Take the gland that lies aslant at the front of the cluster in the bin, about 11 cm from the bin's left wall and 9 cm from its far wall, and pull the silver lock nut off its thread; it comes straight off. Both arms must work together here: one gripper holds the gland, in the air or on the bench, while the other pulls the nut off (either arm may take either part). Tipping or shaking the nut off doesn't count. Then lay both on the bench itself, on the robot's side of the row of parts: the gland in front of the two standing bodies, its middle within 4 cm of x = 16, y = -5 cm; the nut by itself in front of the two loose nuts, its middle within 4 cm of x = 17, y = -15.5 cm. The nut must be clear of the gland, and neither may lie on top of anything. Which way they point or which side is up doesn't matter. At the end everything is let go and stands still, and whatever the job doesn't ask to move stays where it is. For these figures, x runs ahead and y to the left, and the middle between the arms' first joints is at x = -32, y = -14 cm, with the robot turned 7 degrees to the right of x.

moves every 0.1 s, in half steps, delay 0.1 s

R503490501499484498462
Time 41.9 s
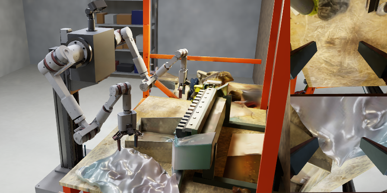C520 R481696597499600500410499456079e434681625 L565696785499600500466499406079e509675811

R504480499498468494462
R505476496498466494472
R504476494498468494492
R504476494497468492500
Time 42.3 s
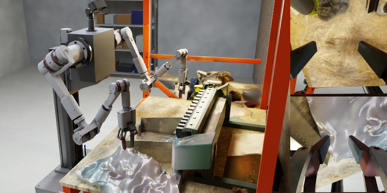C520 R482692599503600500423502436039e434680621 L565696785499600500466499406079e509675811

R504476494498466494500
R505476496498466494500
R505474496498466494500
R505476496498466494500
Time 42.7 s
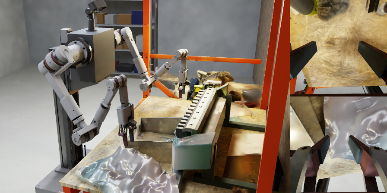C520 R483686599508600501445505417039e434679616 L565696785499600500466499406079e509675811

R505476496497468492500
R505476496498468494500
R505474496498466494500
R505474496500466494500
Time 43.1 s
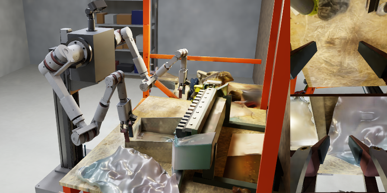C520 R484681600512599503471506405039e435677610 L565696785499600500466499406079e509675811

R507476495500468494500e499486462
R507476495497468492500e499486462
R504476494498466494500
R506474498498466494500
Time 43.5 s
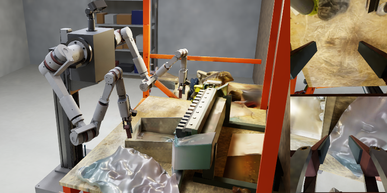C520 R485676601516599506499506400039e436674604 L565696785499600500466499406079e509675811

R505474496498468494500
R504486494499484496500
R504496494
R502498495
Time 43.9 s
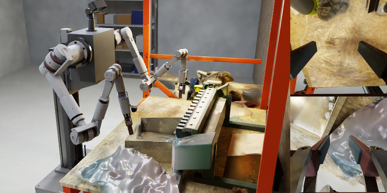C520 R485672601517598508518505402039e438672601 L565696785499600500466499406079e509675811

R501498496
R501500496
R501500497
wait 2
R515506507502496499500e505502507
R557524531503484497500e516506533
R605548565505472496500e526512563
R634570599505462496500e534512586
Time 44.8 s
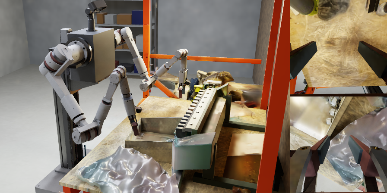C520 R495676605519598511526506404039e439672606 L565696785499600500466499406079e509675811

R642584626502456493500e533512601
R632588640498454494500e530508604
R611582641496456495500e525502597
R579566623496464495500e515500579
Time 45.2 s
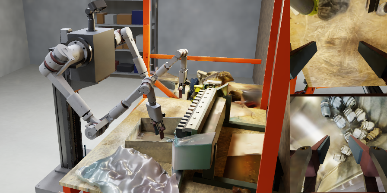C520 R524694631519597517556503417039e446674625 L565696785499600500466499406079e509675811

R542538578497478497500e508500548
R513514531499494498500e502500518
R502502506
hold
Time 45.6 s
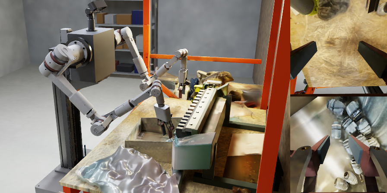C520 R533700645519596518567500425039e448674635 L565696785499600500466499406079e509675811

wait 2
R502510506
R501520510
R499520509
R501518508500502500500
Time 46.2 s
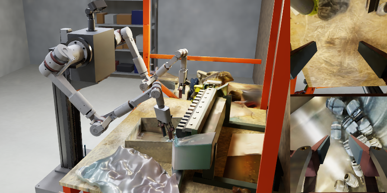C520 R533703645520596518566500425039e447675635 L565696785499600500466499406079e509675811

R503516508
R501516508
R500514506
R499508504501502502500
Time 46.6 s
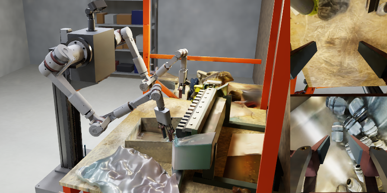C520 R534706647520596517566500425039e445676636 L565696785499600500466499406079e509675811

R501508502
R503510501e496502489
R503510501e495502487
R502510499
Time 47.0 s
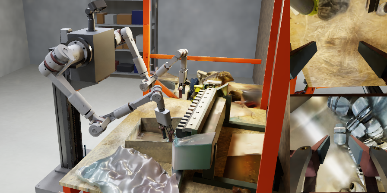C520 R534708649519596518565501424040e445676636 L565696785499600500466499406079e509675811

R501508502
R501506502
R500506500
R500506500
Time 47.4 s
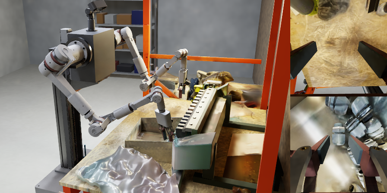C520 R534710649519596518565501424040e444677636 L565696785499600500466499406079e509675811

R501506502
R503506501
R503504501
R500504500
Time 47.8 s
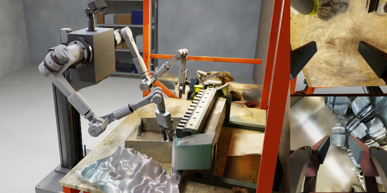C520 R535711649519596518565501424040e444677636 L565696785499600500466499406079e509675811

R500504500
R501504502
R501506502
R500506500
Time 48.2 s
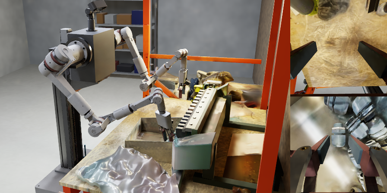C520 R535712649519596518565501424040e444677636 L565696785499600500466499406079e509675811

R500504500e498502488
R501504502e498502488
R499506498
hold
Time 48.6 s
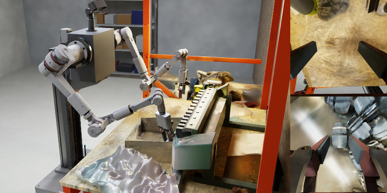C520 R535713649519597518565501424040e443677635 L565696785499600500466499406079e509675811

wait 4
R500500500500500500495 L500500500500500500495
R502500499500500500495 L500500500500500500495
R500500500500500500490 L500500500500500500490
R500500500500500500490 L500500500500500500490
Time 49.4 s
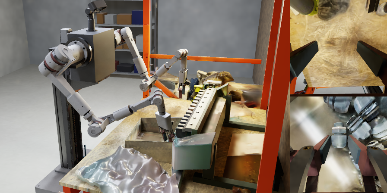C520 R535713649519597518565501424034e443677635 L565696785499600500466499406074e509675811

R500502500500500500490 L500500500500500500490
R500500500500500500490 L500500500500500500490
R500500500500500500490 L500500500500500500490
R501500502499500498495 L500500500500500500490
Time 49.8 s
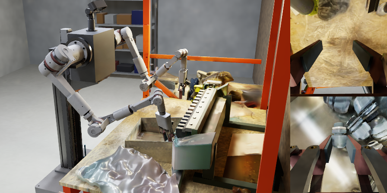C520 R535713649519597518565501424027e443677635 L565696785499600500466499406060e509675811

R500500500500500500495 L500500500500500500490
R500500500500500500495 L500500500500500500490
R502500499500500500505 L500500500500500500490
L500500500500500500494
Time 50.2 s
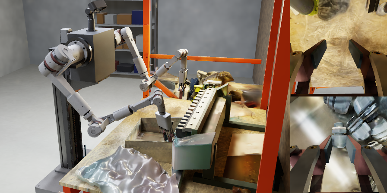C520 R535713649520596518565501424027e443677635 L565696785499600500466499406045e509675811

hold
hold
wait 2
R500490506503496497500 L497494492498488505500
R500480513508492493500 L495490485495476510500
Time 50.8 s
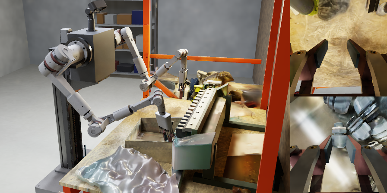C520 R535713650520596518566501425027e443677635 L565696785497600500468499405041e509674810

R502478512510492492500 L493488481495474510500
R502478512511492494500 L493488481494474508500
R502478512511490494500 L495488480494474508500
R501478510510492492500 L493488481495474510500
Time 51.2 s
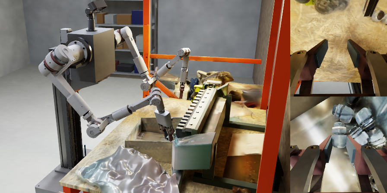C520 R536708653523593527571503429027e442678634 L563694781491599495488494401041e510673802

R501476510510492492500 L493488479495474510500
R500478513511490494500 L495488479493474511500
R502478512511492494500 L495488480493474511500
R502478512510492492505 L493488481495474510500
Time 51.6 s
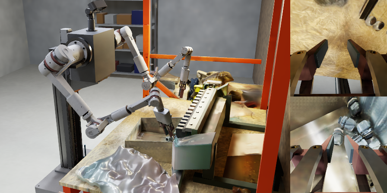C520 R536703655526589536576504435022e442678634 L562691777484598488509490401041e511670794

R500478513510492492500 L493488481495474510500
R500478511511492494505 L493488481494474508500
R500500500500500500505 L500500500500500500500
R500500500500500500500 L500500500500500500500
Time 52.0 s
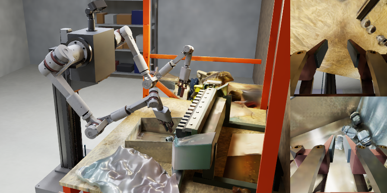C520 R536699658528586543579505439016e442678634 L561689774480596482526488404041e511668788

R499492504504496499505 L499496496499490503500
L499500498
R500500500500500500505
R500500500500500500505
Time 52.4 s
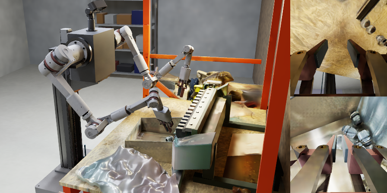C520 R536698658528585544580505440011e442678634 L560689774480596482528488405041e511668788

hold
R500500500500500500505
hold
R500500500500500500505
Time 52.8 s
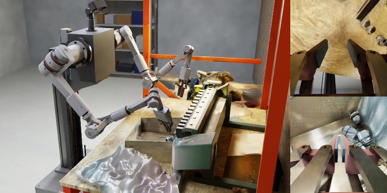C520 R536698658528585544580505440005e442678634 L560689774480596482528488405041e511668788

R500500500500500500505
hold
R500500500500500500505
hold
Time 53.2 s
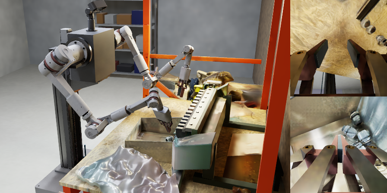C520 R536698658528585544580505440000e442678634 L560689774480596482528488405041e511668788

hold
R500500500500500500540
R500500500500500500540
R500500500500500500534
R500500500500500500514
hold
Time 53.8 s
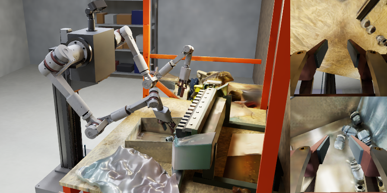C520 R536698658528585544580505440042e442678634 L560689774480596482528488405041e511668788

hold
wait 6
R498510501493506505500
R498520501486514509500
R498522501484514510500
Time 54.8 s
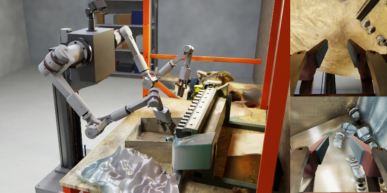C520 R536700657527588540577505436043e442678634 L560689774480596482528488405041e511668788

R499520503484512510500
R499518503486512509500
R501518502488512508500
R501512502491508505500
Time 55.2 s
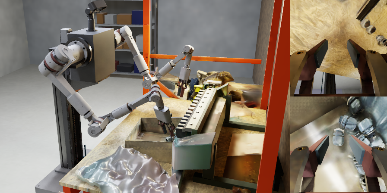C520 R535705657524593527570503428043e443677637 L560689774480596482528488405041e511668788

R499510503491508505500
R498512501490510508500
R501512502492508507500e509494495
R501506502495504504500e505498490
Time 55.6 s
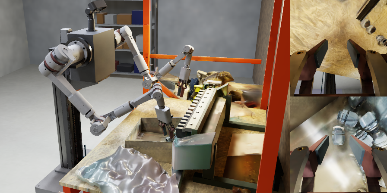C520 R535707657521596519564501424043e445676639 L560689774480596482528488405041e511668788

R499506498
R500510500
R500510500
R499508498
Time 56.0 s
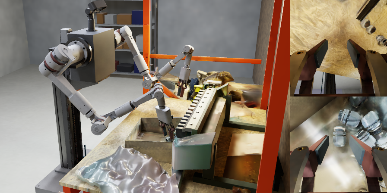C520 R535709658520597517564501423043e445676638 L560689774480596482528488405041e511668788

R499508498
R500508500
R500506500
R500506500e495502487
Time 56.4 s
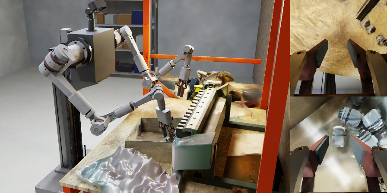C520 R535710658520597517564501423043e445677638 L560689774480596482528488405041e511668788

R500506500e495502485
R499506498
R500504500
R500504500
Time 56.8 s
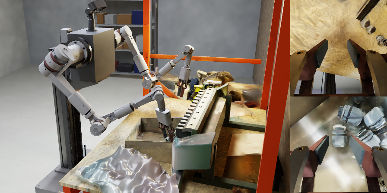C520 R535712658520597517564500423043e444677636 L560689774480596482528488405041e511668788

R500506500
R500506500
R498504501
R500504500
